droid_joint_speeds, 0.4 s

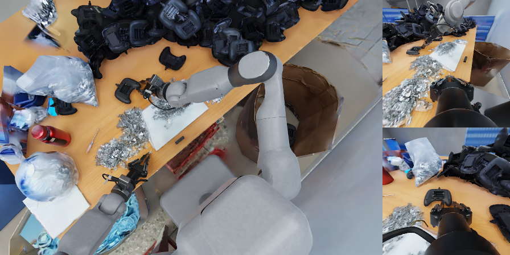R joints 39 55 -104 92 116 2 23, 669 -99 744, 71 28 -64, 37 -93 0, 32. L joints 124 42 -46 -121 -77 -17 -1, 383 64 741, 32 -72 -61, -92 -40 0, 7. Camera 173 -7 1906, 15 -13 -98, -65 -76 0

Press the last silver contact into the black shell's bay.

[0.00, 0.00, 0.00, 0.00, 0.00, 0.00, 0.00, 0.75, -0.33, 0.07, 0.05, -0.04, 0.37, 0.10, 0.05, 0.94]
